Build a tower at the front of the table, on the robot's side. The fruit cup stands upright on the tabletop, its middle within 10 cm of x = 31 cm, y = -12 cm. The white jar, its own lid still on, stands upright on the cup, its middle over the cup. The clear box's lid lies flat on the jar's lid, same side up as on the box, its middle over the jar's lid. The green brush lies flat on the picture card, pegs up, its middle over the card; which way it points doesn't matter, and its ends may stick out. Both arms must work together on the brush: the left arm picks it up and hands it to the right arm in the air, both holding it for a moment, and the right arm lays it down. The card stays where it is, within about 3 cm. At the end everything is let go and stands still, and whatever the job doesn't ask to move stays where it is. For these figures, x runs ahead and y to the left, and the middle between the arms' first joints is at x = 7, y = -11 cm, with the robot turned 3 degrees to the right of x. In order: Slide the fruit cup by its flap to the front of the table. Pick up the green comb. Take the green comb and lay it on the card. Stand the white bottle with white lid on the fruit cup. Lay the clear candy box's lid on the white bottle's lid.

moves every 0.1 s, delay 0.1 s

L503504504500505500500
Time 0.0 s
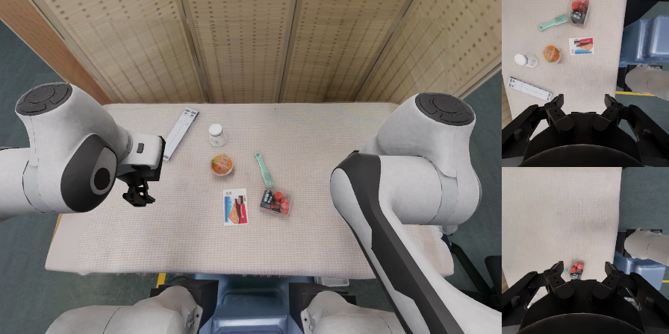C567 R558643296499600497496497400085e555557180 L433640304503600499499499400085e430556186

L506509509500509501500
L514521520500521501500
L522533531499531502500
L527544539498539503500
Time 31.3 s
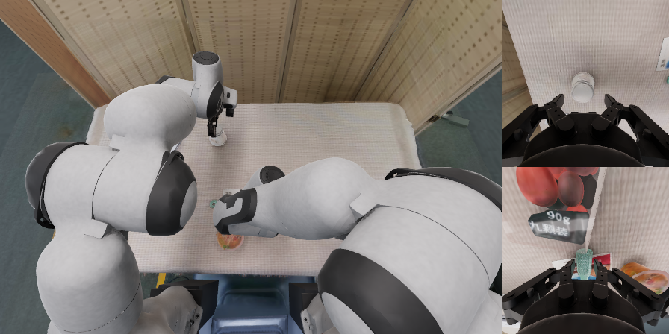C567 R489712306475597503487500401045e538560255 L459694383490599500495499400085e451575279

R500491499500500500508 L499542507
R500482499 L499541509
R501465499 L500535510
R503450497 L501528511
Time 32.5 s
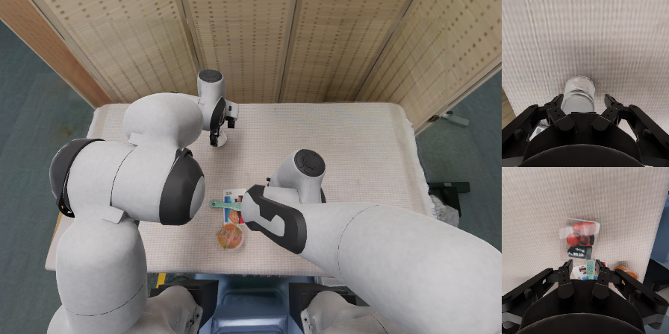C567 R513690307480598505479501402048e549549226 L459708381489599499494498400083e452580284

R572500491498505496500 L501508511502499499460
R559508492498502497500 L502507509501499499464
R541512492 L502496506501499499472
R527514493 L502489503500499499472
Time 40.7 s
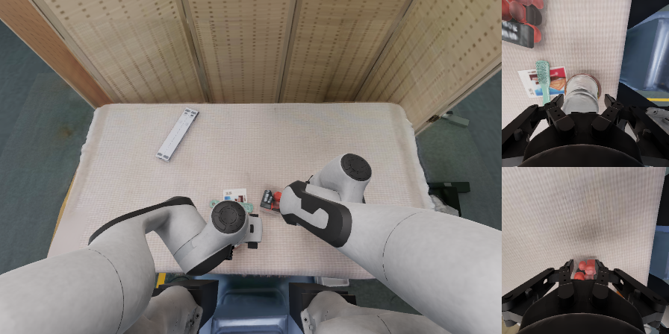C567 R539693304485599504473500404045e553548222 L477697277490599501495500400085e431548221

L501497502
L500498501
hold
hold
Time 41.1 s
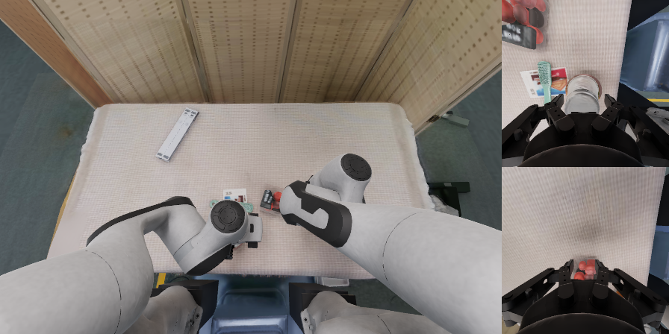C567 R539693304485599504473500404045e553548222 L478697277491600501495501400085e430548221

hold
hold
L499491499
L499481499
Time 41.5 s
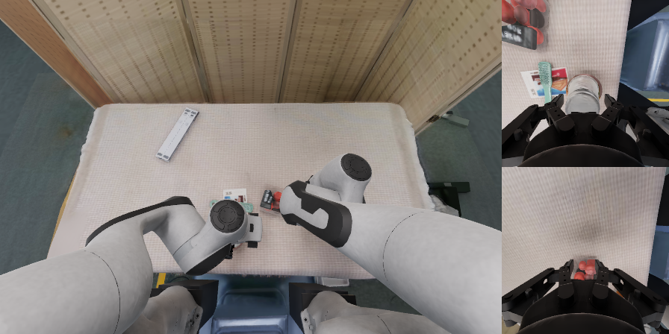C567 R539693304485599504473500404045e553548222 L477696278491600501495501400085e430548220

L499462499
L500445499
L502432500
L503425499
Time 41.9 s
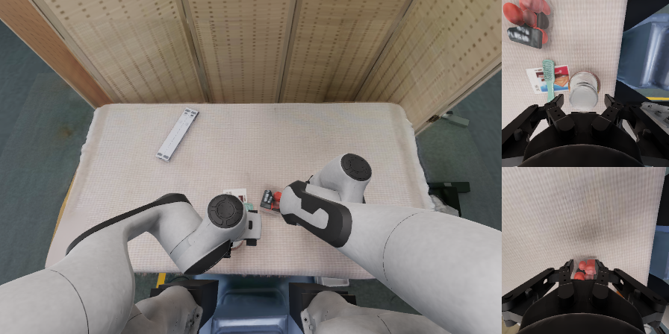C567 R539693304485599504473500404045e553548222 L477688278490599500495500400085e423549213

L506427505
L509432511
L518463528498504492486
L525492543496509485486
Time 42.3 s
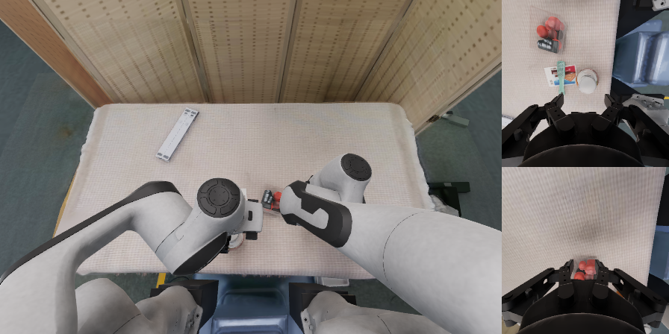C567 R539693304485599504473500404045e553548222 L478668281493600502494502400083e412553201

L529526553494510482480
L532549561494510482490
L534563564495510484482
L535569567496510487491
